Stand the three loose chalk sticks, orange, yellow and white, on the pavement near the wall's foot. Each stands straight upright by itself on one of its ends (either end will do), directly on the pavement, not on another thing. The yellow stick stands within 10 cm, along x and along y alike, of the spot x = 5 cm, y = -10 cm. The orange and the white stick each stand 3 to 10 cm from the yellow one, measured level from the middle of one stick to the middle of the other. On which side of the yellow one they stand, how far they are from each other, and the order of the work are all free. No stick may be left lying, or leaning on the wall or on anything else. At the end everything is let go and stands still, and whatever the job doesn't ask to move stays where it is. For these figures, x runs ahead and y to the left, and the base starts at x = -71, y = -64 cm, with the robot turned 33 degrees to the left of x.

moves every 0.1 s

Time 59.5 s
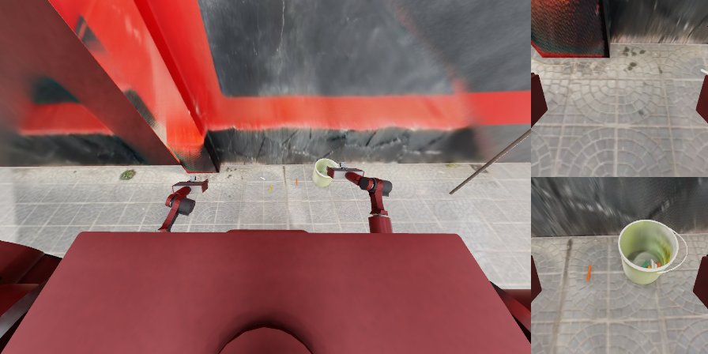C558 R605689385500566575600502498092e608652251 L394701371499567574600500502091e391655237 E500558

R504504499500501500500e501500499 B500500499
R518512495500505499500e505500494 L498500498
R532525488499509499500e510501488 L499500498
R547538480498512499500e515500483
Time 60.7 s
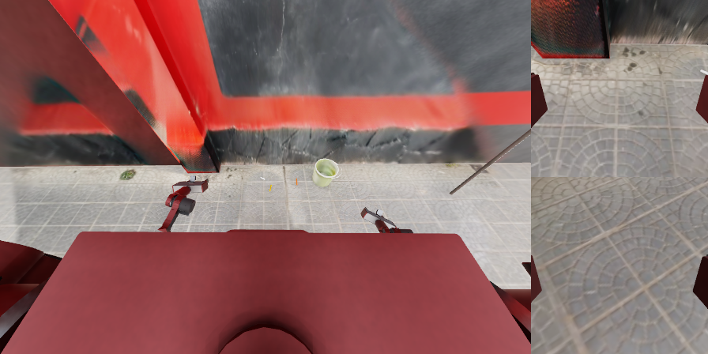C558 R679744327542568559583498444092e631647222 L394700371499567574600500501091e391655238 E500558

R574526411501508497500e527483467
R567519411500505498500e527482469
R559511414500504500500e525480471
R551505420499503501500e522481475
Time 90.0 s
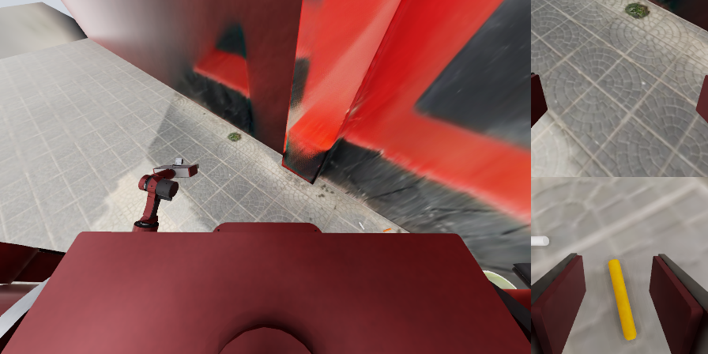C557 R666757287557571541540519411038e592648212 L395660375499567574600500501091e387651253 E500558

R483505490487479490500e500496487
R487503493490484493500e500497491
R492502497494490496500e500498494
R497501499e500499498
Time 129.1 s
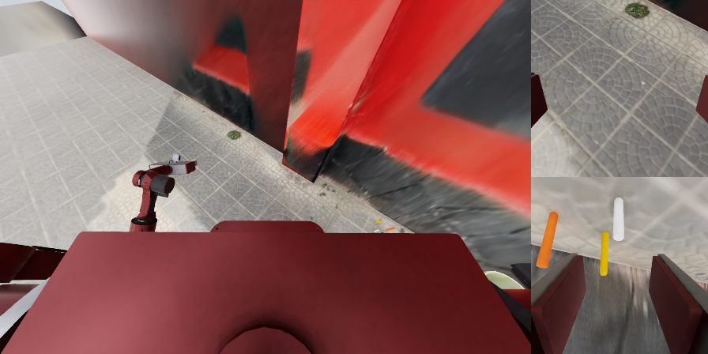C558 R679738299512571569401500517038e656625200 L392653370498567574600500502091e386651252 E500558

hold
hold
hold
hold
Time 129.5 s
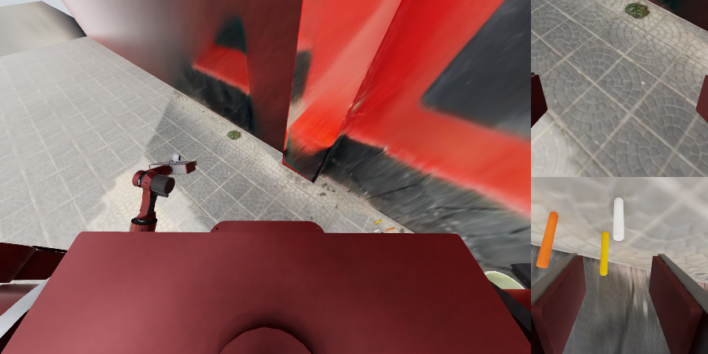C558 R679738299512571569401500517038e656625200 L392653370498567574600500502091e386651252 E500558

done
